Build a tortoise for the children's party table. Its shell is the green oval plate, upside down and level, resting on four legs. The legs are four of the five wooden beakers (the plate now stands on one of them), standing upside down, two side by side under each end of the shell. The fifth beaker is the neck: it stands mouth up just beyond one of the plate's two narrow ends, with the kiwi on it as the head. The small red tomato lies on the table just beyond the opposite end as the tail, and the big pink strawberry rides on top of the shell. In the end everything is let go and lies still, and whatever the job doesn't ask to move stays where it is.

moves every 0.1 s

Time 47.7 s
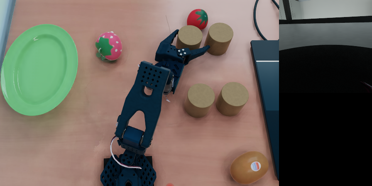C563 R528654369536506593407498536074

R499502500
R499502500
hold
hold
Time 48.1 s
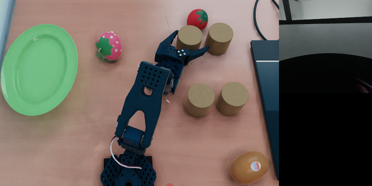C563 R528655368536507593407498536074

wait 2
R499495497
R497492494
R493483486500499501500
R490475480
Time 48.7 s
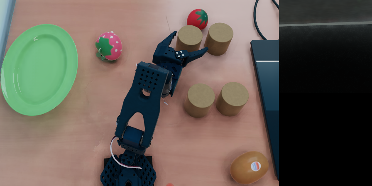C563 R526651364535507593406497535074

R477475483501495510494
R465479487502490518494
R450484491502485527484
R439488494501481535487
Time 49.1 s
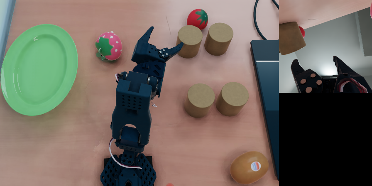C563 R508641360515510598409464518062

R436493490498480538479
R436496485496480539485
R441502479492481536480
R447506476489482533487
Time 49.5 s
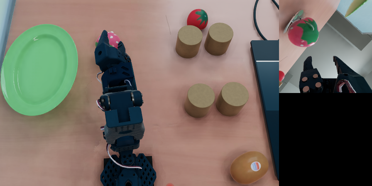C563 R481640354479515597442419500038

R462513480491487524487
R475519484493491515493
R487519490495495508495
R495514495498498503500
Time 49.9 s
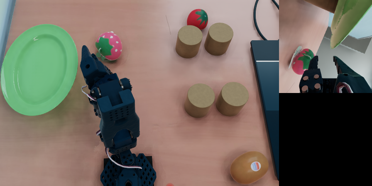C563 R472647349464516592460408501029

R499507498
R500503499
hold
hold
R497500499500499500500
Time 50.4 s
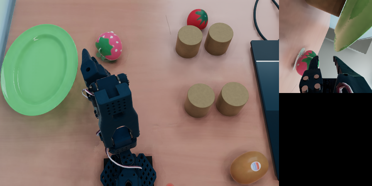C563 R471648348463517592461408501028

R495501498500498500500
R488502495500494500500
R482502492500491500500
R483503491499492500492
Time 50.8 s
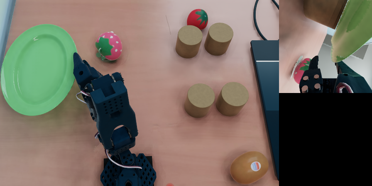C563 R466649346455517588461408498027

R486504492500493500492
R492503496500496500490
R497502498500498500493
R499501499500499500480
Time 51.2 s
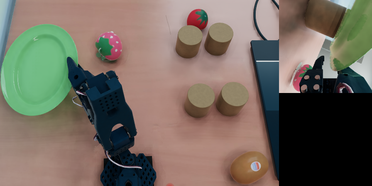C563 R463650344451517585461408496012

R499501499500500499482
R500500500500500500492
hold
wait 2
R500497500
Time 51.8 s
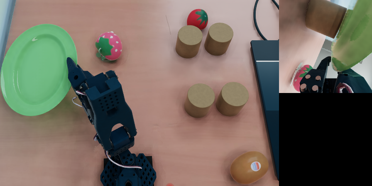C563 R463650344451517585461408496004

R500493500499500499496
R500483500
R499474501
R500476500503500501496
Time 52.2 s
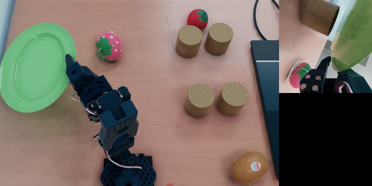C563 R463645344451523584459409500004

R501481499503500502496
R500490500
R499493501503500501496
R500495501
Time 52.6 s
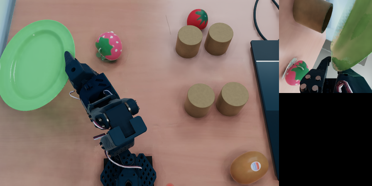C563 R463643343451522584459409500004

R500495501
R499495501
R499495501
R500496501
R500496501
hold
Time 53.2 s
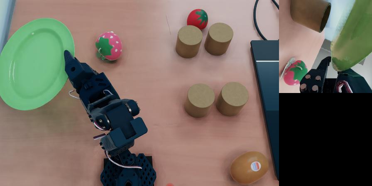C563 R463642343451521585460409499004

hold
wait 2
R503494506504501496496
R505488512507502492496
R511475520512504483496
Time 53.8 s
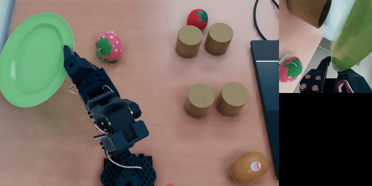C563 R464639346453520586450414492004

R518466526516506474496
R525457522518507470496
R529452517518508468496
R532449508516508467496
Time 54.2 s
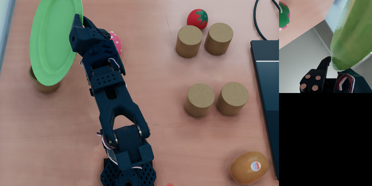C563 R474621355468517593416450480004

R534448500514508466496
R536459496514509463496
R537469495513510459496
R537486498509512455496
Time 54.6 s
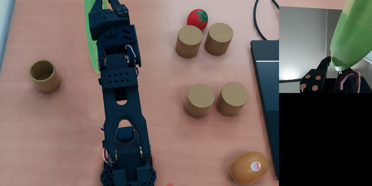C563 R489606354488512598402511486004

R537495501508513453496
R538506504503514451496
R538513506500514451496
R539527507496515451496
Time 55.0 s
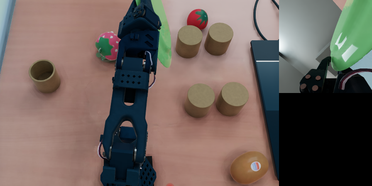C563 R505607355512505599436576504004

R539540508492515451496
R537547498488516452496
R535548488486517453496
R527544483486514462496
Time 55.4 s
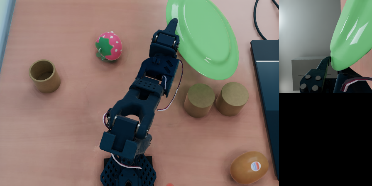C563 R519624353535501594503600498004

R520540481487512470496
R511529487491507483496
R505519492494504495496
R501510497497501498496
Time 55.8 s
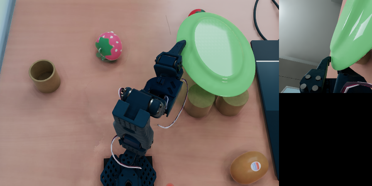C563 R523633348543500590524596488004

R501506498
R501503499
R501503499
R501504498
